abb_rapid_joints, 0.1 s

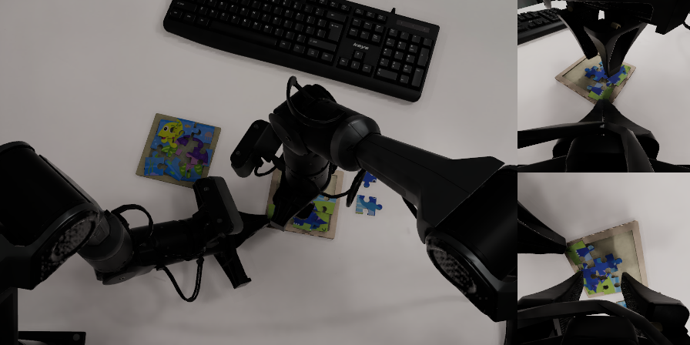R joints 43 117 -74 1 59 -21, 255 -61 38, -10 -5 -99, 88 -48 -7, 52. L joints -41 122 -22 26 -61 -1, 219 4 15, 35 -77 -53, -91 -42 0, 0. Camera 7 -9 852, 33 2 -94, 3 -100 -1
T_ROB_R: MoveAbsJ [42.6,117.5,-74.2,1.2,58.7,-21.4], vmax, fine, tool0;
T_ROB_R: g_MoveTo 51.6;
T_ROB_L: MoveAbsJ [-40.8,121.7,-22.1,26.4,-60.6,-0.6], vmax, fine, tool0;
T_ROB_L: g_MoveTo 0.0;

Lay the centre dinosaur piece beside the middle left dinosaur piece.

T_ROB_R: MoveAbsJ [42.7,117.5,-73.6,0.8,58.1,-21.2], vmax, fine, tool0;
T_ROB_R: g_MoveTo 52.1;
T_ROB_L: MoveAbsJ [-40.9,121.1,-22.4,26.7,-58.1,-1.5], vmax, fine, tool0;
